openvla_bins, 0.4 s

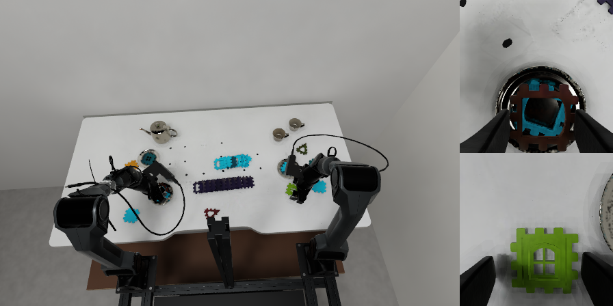R 255 145 1084, -26 48 84, 30 -79 54, 68. L -273 140 1058, 22 31 92, 73 58 -37, 52. Camera 1024, -2 -52 -86

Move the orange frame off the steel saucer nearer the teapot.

126 101 115 134 131 145 173 129 128 128 129 128 129 113
